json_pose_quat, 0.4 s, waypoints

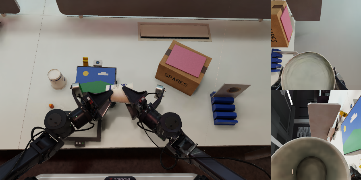R 297 -24 271, 72 70 -4, -1 -4 -100, 85. L 299 17 275, 61 -79 0, 0 1 100, 59. Camera 8 -11 957, 41 -6 -91, -2 -100 6
{"right": {"position": [0.297, -0.024, 0.271], "rotation": [0.637, -0.666, 0.271, -0.277], "gripper": 0.085}, "left": {"position": [0.299, 0.017, 0.275], "rotation": [0.672, 0.667, 0.231, 0.226], "gripper": 0.059}}

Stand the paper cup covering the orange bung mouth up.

{"right": {"position": [0.297, -0.024, 0.275], "rotation": [0.640, -0.663, 0.269, -0.280], "gripper": 0.076}, "left": {"rotation": [0.672, 0.666, 0.231, 0.226], "gripper": 0.056}}
